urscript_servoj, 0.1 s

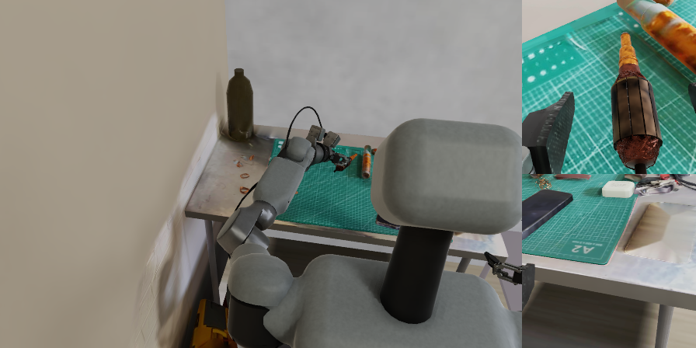R joints -101 63 73 132 42 -31 -27, 415 -332 124, 92 27 -30, 27 -96 -4, 100. L joints 3 -76 5 -48 -26 34 23, 850 79 61, 72 -46 -51, -54 -84 1, 62. Camera -388 139 908, 78 14 -61, 19 -98 0
servoj([-1.7683, 1.0999, 1.2684, 2.3036, 0.7266, -0.5489, -0.4644]) # right
rq_move(0) # right
servoj([0.0441, -1.3209, 0.0875, -0.8302, -0.4608, 0.5906, 0.4101]) # left
rq_move(99) # left

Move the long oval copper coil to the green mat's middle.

servoj([0.0445, -1.2297, 0.1432, -0.9609, -0.5713, 0.6470, 0.3701]) # left
rq_move(90) # left
